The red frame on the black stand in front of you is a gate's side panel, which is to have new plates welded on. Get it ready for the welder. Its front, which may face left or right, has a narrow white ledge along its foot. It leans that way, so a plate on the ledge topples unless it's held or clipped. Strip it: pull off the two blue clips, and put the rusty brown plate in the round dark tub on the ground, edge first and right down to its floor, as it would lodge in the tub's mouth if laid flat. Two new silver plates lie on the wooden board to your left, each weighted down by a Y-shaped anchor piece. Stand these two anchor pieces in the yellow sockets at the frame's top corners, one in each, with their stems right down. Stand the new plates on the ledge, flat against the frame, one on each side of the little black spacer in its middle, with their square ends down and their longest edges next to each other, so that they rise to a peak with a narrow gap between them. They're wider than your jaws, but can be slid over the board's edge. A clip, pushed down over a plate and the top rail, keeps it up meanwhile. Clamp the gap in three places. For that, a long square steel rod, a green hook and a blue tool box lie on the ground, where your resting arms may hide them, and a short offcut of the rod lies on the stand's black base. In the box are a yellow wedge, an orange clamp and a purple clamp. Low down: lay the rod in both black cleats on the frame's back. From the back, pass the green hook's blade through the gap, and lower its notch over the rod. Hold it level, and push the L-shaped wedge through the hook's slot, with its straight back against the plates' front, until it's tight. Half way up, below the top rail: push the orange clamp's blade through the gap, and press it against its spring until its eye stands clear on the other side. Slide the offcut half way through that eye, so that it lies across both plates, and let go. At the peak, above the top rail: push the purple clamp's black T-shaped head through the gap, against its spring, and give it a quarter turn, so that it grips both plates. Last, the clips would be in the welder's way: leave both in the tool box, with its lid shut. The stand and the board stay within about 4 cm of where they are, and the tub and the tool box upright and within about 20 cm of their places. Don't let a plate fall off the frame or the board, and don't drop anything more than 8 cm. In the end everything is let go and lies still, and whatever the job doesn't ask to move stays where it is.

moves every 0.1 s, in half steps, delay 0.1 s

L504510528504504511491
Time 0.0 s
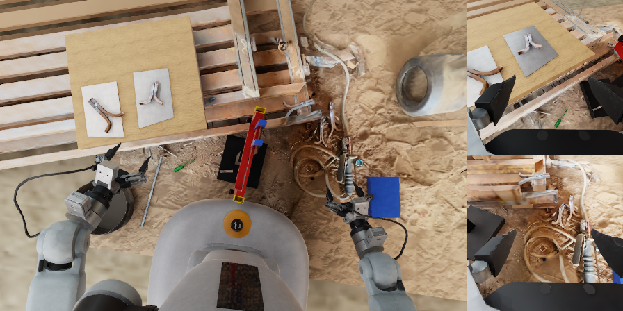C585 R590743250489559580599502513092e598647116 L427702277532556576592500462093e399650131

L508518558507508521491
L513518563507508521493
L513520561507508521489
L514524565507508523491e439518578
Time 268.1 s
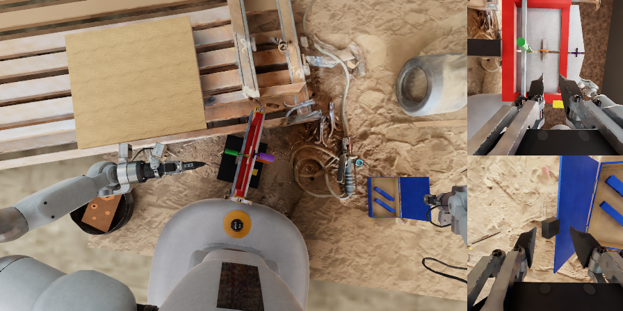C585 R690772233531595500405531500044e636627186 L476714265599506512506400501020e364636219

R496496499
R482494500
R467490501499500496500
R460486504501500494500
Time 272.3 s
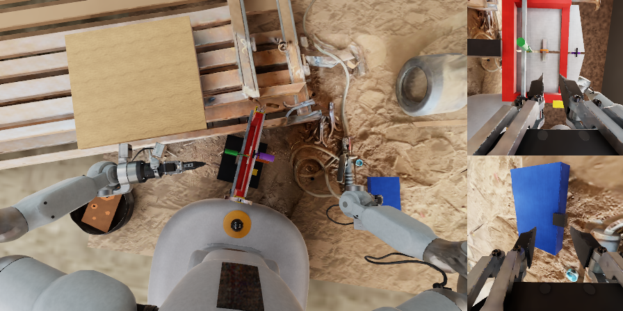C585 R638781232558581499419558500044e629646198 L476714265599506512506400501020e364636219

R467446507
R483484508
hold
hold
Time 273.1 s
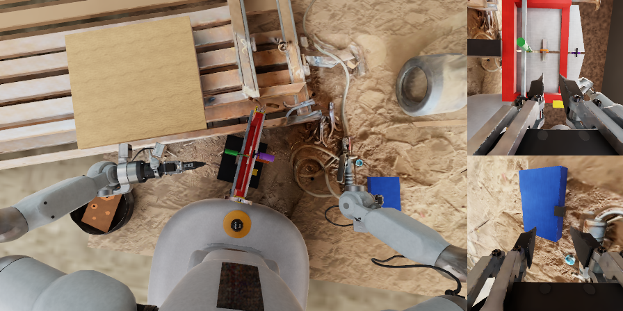C585 R634774233557582499418557500044e631641195 L476714265599506512506400501020e364636219

hold
hold
hold
hold
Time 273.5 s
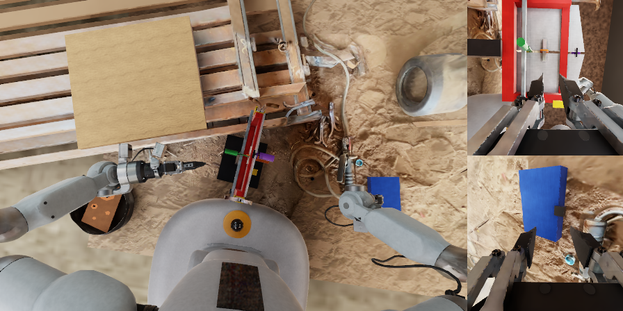C585 R634774233557582499418557500044e631641195 L476714265599506512506400501020e364636219

hold
hold
hold
hold
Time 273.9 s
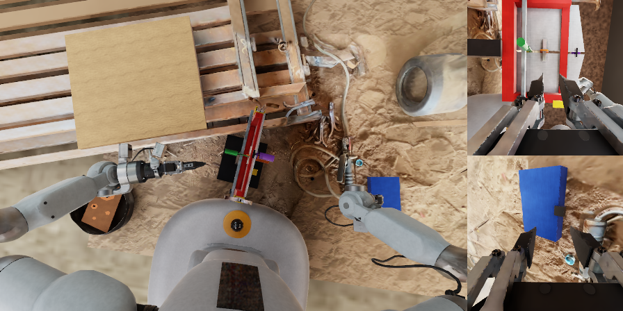C585 R634774233557582499418557500044e631641195 L476714265599506512506400501020e364636219

done
